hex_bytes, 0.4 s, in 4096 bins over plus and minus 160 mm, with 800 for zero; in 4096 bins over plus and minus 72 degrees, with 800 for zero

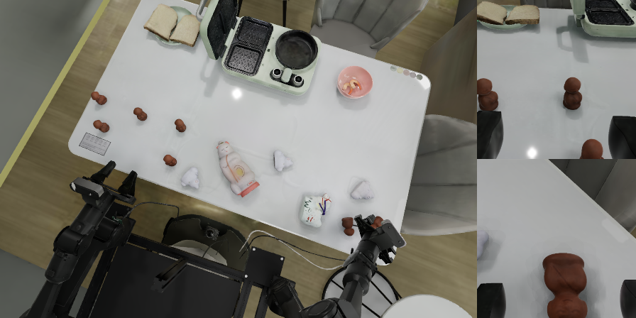R 456 860 -45, 63 67 40, 54 -1 -84, 63. L -339 743 126, 35 31 89, 93 0 -37, 56. Camera 944, 0 98 21, 100 0 0

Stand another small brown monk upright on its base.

78182B95881B7FE7E042980080080080080080053A
